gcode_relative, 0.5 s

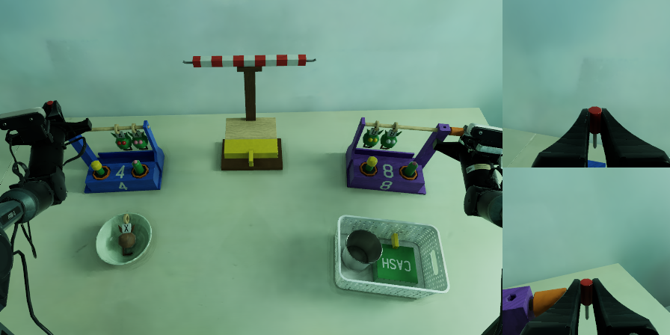R 520 -518 160, 94 -29 -16, -30 -96 0, 12. L 537 436 242, 97 24 0, 24 -97 -1, 12. Camera 16 -12 766, 56 1 -83, 0 -100 -2

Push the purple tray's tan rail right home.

T1 G91 G1 X-0.1 Y-0.3 Z0.1 A0.3 B0.0 C0.0 S0.0
T2 G91 G1 X-4.1 Y0.3 Z-9.8 A0.0 B0.0 C0.0 S5.1
